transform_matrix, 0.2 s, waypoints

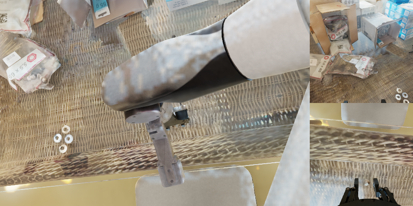R 269 -71 16, 0 0 -100, -11 99 1, 30. L 261 436 222, 75 -32 -58, -40 -92 0, 69. Camera 113 -215 711, 29 25 -92, -7 -96 -28
right matrix: -0.994 -0.108 -0.005 0.269 -0.108 0.994 0.005 -0.071 0.004 0.005 -1.000 0.016; gripper: 0.030
left matrix: 0.536 -0.396 0.745 0.261 -0.231 -0.918 -0.322 0.436 0.812 0.000 -0.584 0.222; gripper: 0.069

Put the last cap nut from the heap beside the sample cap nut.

right matrix: -0.994 -0.106 -0.006 0.269 -0.106 0.994 0.004 -0.071 0.005 0.005 -1.000 0.012; gripper: 0.000
